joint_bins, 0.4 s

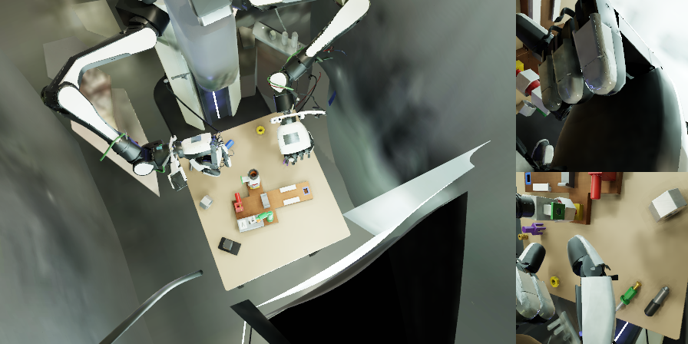R joints -52 -46 51 -44 70 -85, 359 -86 137, 11 51 -86, 11 -86 -50, 25, tips 43 99 65, 46 48 71, 22 75 5, 35 74 -9, 46 75 -28. L joints 30 -55 28 96 60 -28, 371 148 85, 0 -35 -94, 98 -18 7, 26, tips 39 -100 72, 39 -48 73, 22 -73 14, 36 -74 -2, 51 -73 -16. Camera 766 -135 1452, -26 10 -96, 37 93 0

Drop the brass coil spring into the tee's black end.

128 128 128 128 128 128 82 128 128 128 128 128 128 128 128 128 128 128 128 128 128 128 167 139 135 158 116 95 85 128 128 128 128 128 128 128 128 128 128 128 128 128 128 128
